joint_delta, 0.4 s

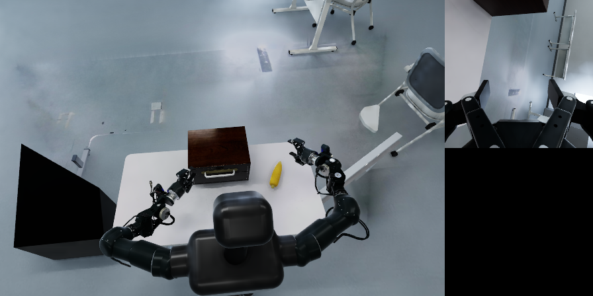R joints 51 -54 31 53 -8 33 -14, 555 -367 249, 78 43 -45, 42 17 89, 77. L joints -37 50 -18 -98 2 2 -21, 464 160 234, 80 -58 -14, 27 13 95, 47. Camera -164 31 1378, 55 -3 -83, -9 -100 -3

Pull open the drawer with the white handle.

R525491474539457495447494 L491411538534544542520499
